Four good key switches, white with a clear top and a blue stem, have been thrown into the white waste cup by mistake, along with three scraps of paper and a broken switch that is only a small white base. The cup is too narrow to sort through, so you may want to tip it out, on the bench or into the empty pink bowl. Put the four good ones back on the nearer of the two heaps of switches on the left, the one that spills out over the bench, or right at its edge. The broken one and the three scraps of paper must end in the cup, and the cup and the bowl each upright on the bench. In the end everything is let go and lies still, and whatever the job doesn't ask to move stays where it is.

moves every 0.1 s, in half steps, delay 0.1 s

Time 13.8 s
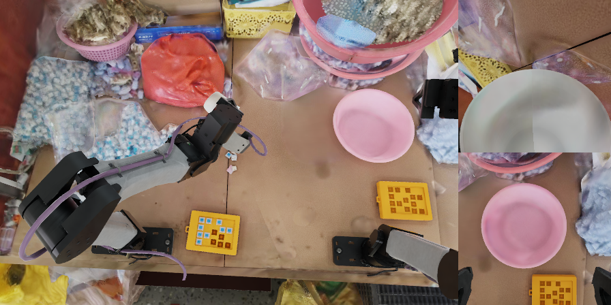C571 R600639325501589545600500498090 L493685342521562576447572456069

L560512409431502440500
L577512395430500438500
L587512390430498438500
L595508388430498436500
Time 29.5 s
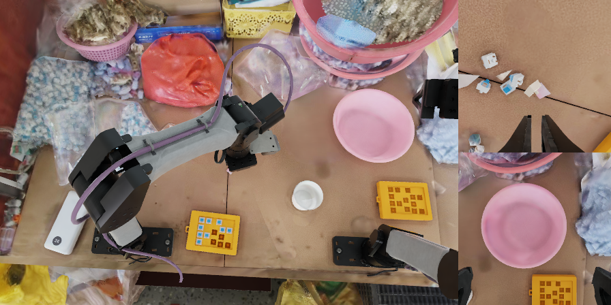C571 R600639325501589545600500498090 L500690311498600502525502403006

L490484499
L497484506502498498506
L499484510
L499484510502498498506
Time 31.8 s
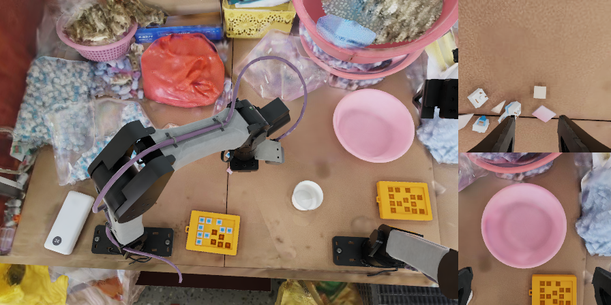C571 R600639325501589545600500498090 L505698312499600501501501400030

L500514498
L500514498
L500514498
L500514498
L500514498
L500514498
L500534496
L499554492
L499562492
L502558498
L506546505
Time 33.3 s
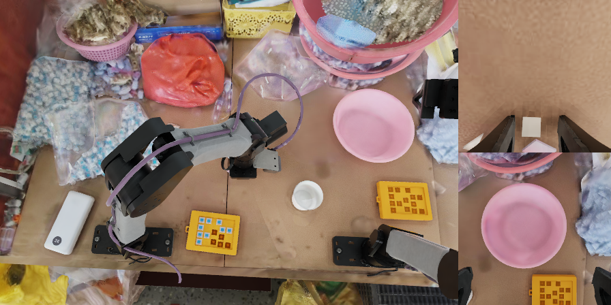C571 R600639325501589545600500498090 L505710310497600500499500400030

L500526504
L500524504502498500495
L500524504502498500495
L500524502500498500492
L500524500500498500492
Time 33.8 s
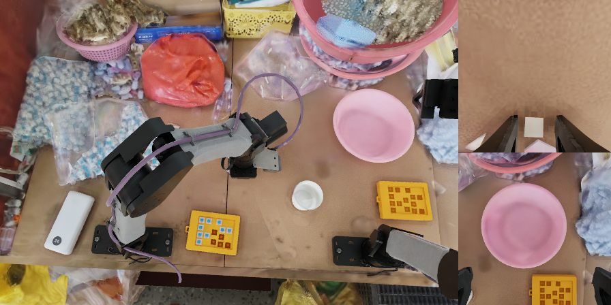C571 R600639325501589545600500498090 L505710311497600501499501400023

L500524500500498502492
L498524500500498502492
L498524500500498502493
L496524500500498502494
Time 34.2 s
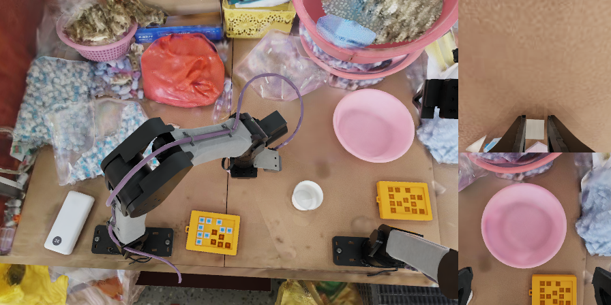C571 R600639325501589545600500498090 L505710311498600501499501400012

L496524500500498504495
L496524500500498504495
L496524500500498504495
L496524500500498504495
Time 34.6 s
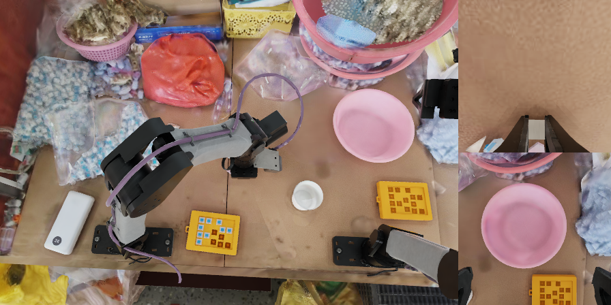C571 R600639325501589545600500498090 L505710310499600501499501400010

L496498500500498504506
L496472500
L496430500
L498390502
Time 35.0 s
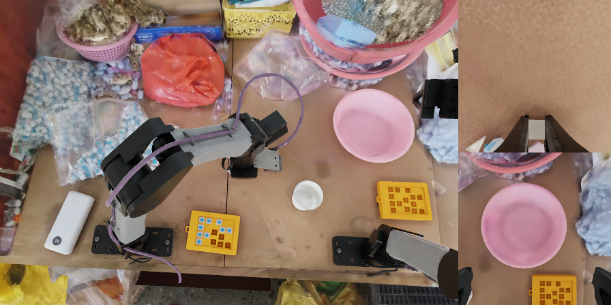C571 R600639325501589545600500498090 L505709310497600500499500400010

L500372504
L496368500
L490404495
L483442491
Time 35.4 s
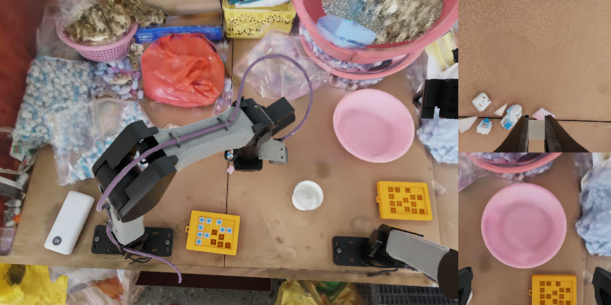C571 R600639325501589545600500498090 L507694312499600502499502400010

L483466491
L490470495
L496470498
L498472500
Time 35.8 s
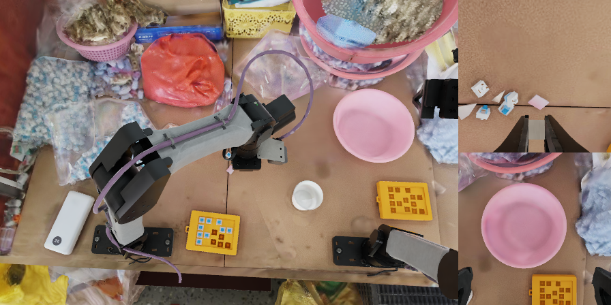C571 R600639325501589545600500498090 L505693311496600500499500400010

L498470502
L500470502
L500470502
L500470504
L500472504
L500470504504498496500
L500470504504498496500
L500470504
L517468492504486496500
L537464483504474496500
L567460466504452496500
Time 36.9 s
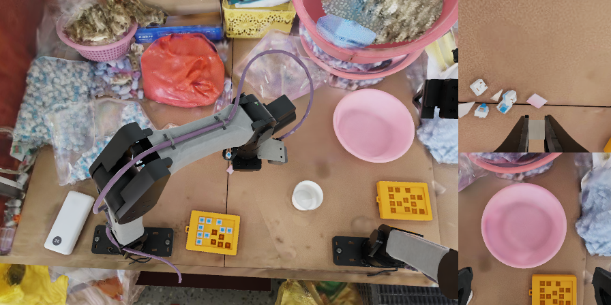C571 R600639325501589545600500498090 L507691310497600500503500400010

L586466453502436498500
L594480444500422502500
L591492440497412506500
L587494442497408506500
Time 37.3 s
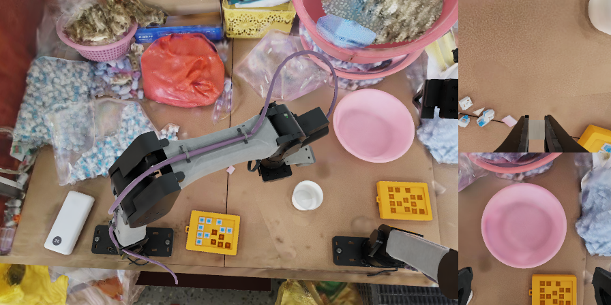C571 R600639325501589545600500498090 L524687301500600502530502405010

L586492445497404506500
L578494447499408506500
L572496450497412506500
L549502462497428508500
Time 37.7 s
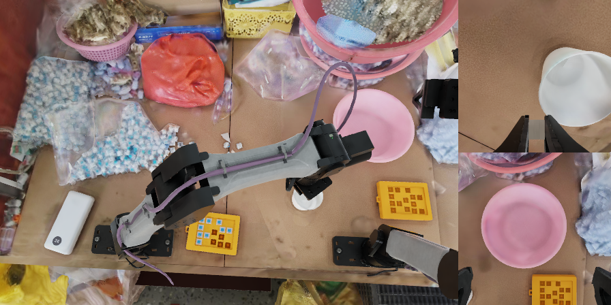C571 R600639325501589545600500498090 L541685293501600501565500424010

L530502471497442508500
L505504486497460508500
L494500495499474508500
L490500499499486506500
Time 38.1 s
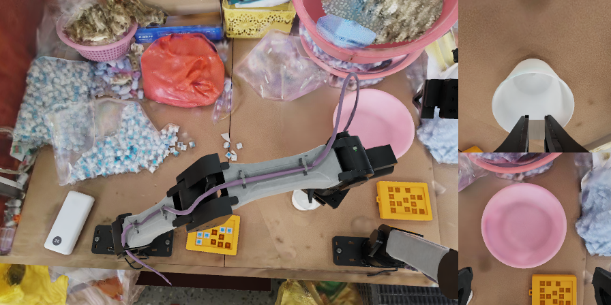C571 R600639325501589545600500498090 L545686289499600499580500440010

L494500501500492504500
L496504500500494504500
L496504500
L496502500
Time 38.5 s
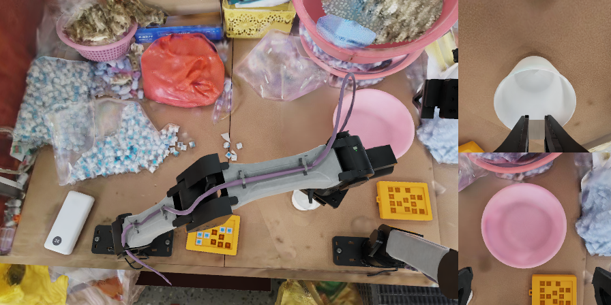C571 R600639325501589545600500498090 L545685289499600499582500442010

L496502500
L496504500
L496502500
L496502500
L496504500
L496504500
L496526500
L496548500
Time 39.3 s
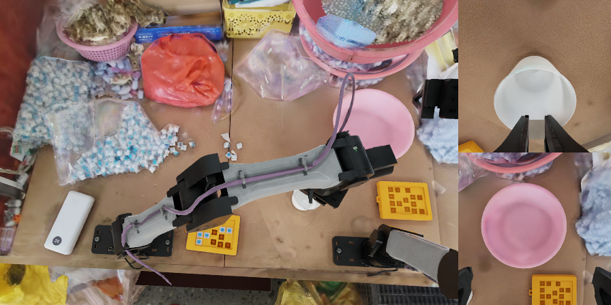C571 R600639325501589545600500498090 L545686289499600499582500442010

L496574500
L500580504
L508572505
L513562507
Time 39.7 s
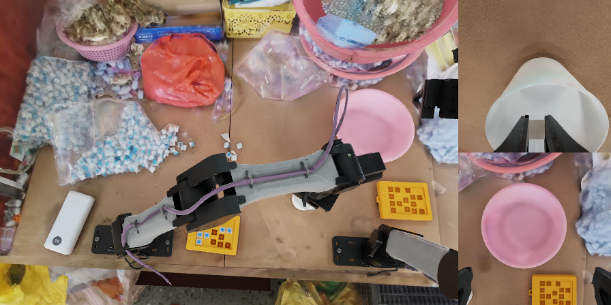C571 R600639325501589545600500498090 L543697288495600498582503442010

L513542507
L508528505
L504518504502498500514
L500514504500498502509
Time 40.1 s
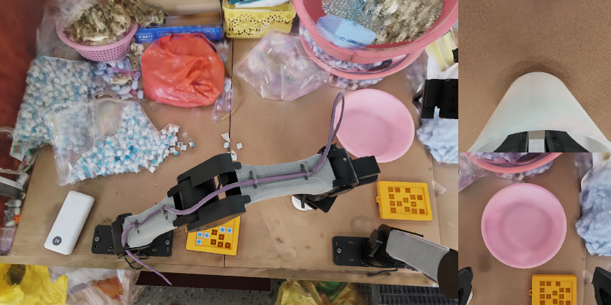C571 R600639325501589545600500498090 L545701289499600499582501442014

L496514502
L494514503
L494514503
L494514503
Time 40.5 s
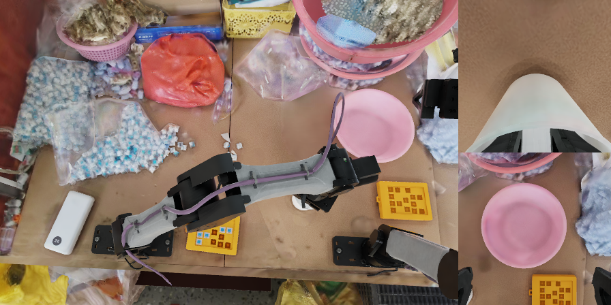C571 R600639325501589545600500498090 L545701289499600499582500443019

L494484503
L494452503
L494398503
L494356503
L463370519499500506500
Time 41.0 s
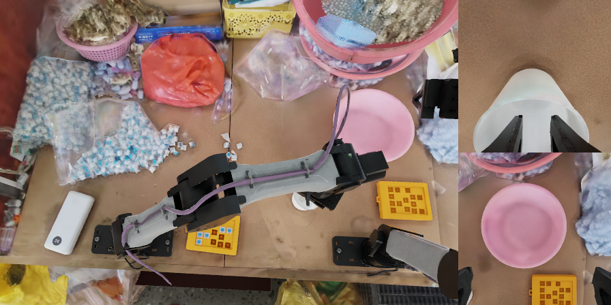C571 R600639325501589545600500498090 L548687290503600500582497443019

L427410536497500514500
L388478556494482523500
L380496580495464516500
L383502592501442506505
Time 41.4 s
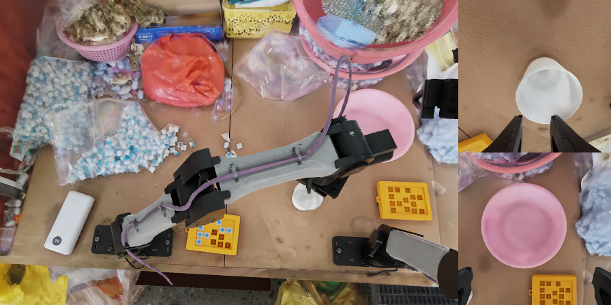C571 R600639325501589545600500498090 L536681296494600497585504448019

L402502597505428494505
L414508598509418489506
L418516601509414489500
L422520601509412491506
